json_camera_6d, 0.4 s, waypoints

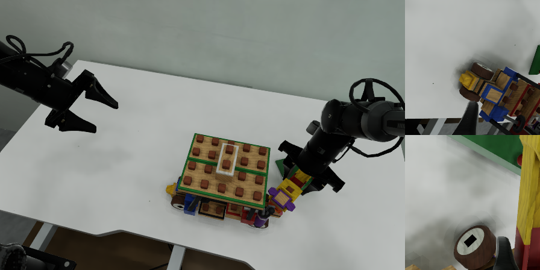R 220 110 585, -12 66 74, 70 59 -41, 44. L -218 -42 539, 64 39 66, 71 -62 -32, 73. Camera 643, 0 -57 -82
{"right": {"position": [0.220, 0.110, 0.585], "rotation": [0.707, -0.464, 0.533, 0.697, 0.586, -0.414], "gripper": 0.044}, "left": {"position": [-0.218, -0.042, 0.539], "rotation": [-0.287, -0.677, 0.678, 0.712, -0.624, -0.322], "gripper": 0.073}}

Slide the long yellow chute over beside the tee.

{"right": {"position": [0.220, 0.110, 0.585], "rotation": [0.712, -0.459, 0.531, 0.690, 0.596, -0.411], "gripper": 0.023}, "left": {"position": [-0.218, -0.043, 0.539], "rotation": [-0.288, -0.676, 0.678, 0.712, -0.625, -0.320], "gripper": 0.073}}
